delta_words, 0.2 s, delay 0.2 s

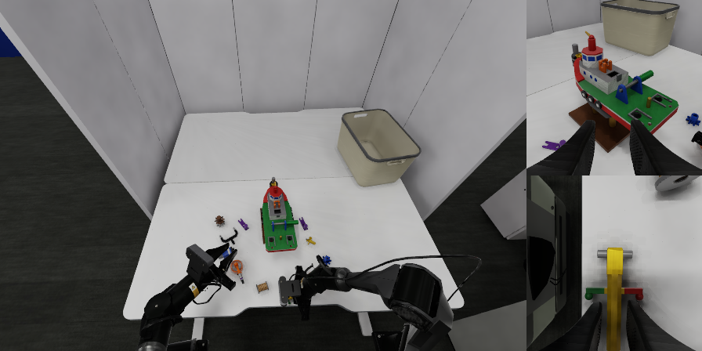R 86 915 211, -27 96 -1, -3 0 100, 20. L -116 671 280, 60 26 76, 78 1 -62, 26. Camera 929, -2 76 65, 100 3 0

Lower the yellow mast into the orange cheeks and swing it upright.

R right 0 tipaway 0 close 20 L right 0 tipaway 0 open 1
